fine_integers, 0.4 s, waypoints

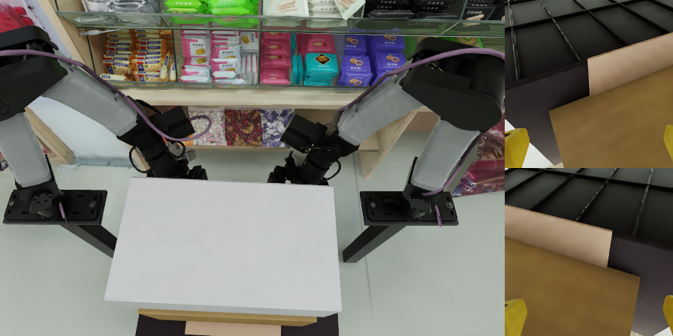R 34 -138 472, -37 37 -85, -3 -92 -38, 93. L 48 128 472, -40 -34 -85, -6 -92 39, 94. Camera -276 -25 1260, 45 -2 -89, 0 -100 2
3375,-13839,47167,-26973,-611,5232,9330,4770,12785,47210,26932,-1918,-5517,9397

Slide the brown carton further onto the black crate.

done
